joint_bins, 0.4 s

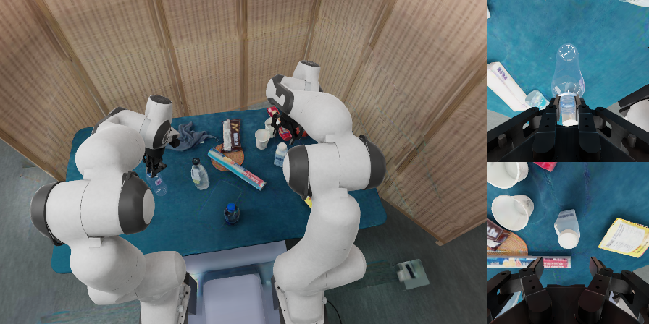R joints 6 15 -9 -111 13 109 -17, 537 -233 198, -27 19 -94, -60 -80 1, 65. L joints 10 -1 -11 -135 18 115 -12, 415 299 184, -30 30 -91, -71 -71 0, 19. Camera -142 -26 1190, 50 -3 -87, -5 -100 1

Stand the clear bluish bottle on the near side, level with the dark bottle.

125 135 128 139 129 122 121 196 128 128 128 128 128 128 128 0
